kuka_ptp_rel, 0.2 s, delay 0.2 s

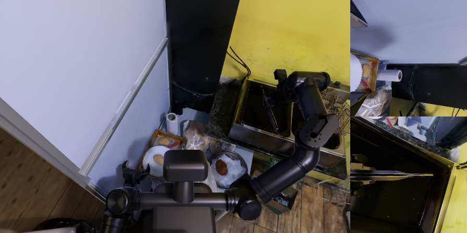R joints 43 -130 -46 -59 -120 83 1, 498 -455 510, 28 8 -96, 1 -100 -8, 19. L joints 70 13 7 -151 9 3 -2, 261 228 310, 96 -15 -23, -16 -99 -2, 107. Camera -170 27 1415, 55 0 -84, 1 -100 0

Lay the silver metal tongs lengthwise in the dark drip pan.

R: PTP_REL {A1 -0.07, A2 -2.05, A3 8.39, A4 1.38, A5 -11.25, A6 -4.38, A7 -7.96}
R: GRIP(5.6)
